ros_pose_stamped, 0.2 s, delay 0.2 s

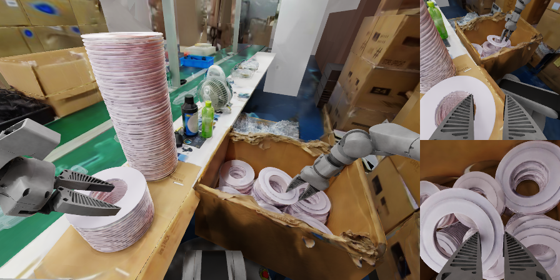R 363 -365 -100, 12 26 -96, -54 -79 -28, 49. L 120 251 202, 32 -54 -78, -82 -57 6, 65. Base. Camera -113 25 543, 81 -1 -59, 0 -100 2
right_pose: {position: {x: 0.3632, y: -0.3648, z: -0.1000}, orientation: {x: -0.947, y: 0.286, z: -0.018, w: 0.143}}
right_gripper: {position: 0.0490}
left_pose: {position: {x: 0.1202, y: 0.2509, z: 0.2017}, orientation: {x: 0.841, y: -0.427, z: 0.279, w: 0.179}}
left_gripper: {position: 0.0653}
base: {forward: 0.0000, left: 0.0000, turn_left: 0.000}

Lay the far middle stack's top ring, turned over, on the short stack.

right_pose: {position: {x: 0.3827, y: -0.3059, z: -0.0388}, orientation: {x: -0.949, y: 0.226, z: -0.036, w: 0.217}}
right_gripper: {position: 0.0388}
left_pose: {position: {x: 0.1295, y: 0.2283, z: 0.2484}, orientation: {x: 0.829, y: -0.364, z: 0.320, w: 0.279}}
left_gripper: {position: 0.0658}
